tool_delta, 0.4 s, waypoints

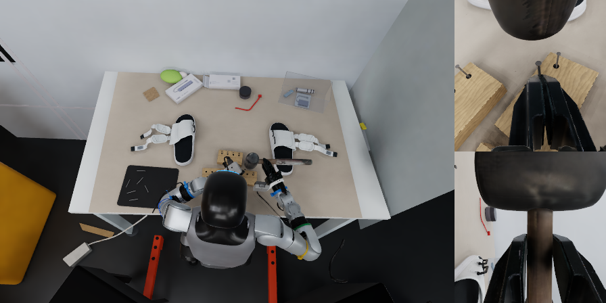R 166 901 448, -43 -13 89, 6 -99 -11, 20. L 83 971 432, 75 44 49, 49 11 -86, 1. Camera 1037, 2 88 48, 100 -2 0

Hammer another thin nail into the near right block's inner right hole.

R500500500500500500480 L497504517500507501499
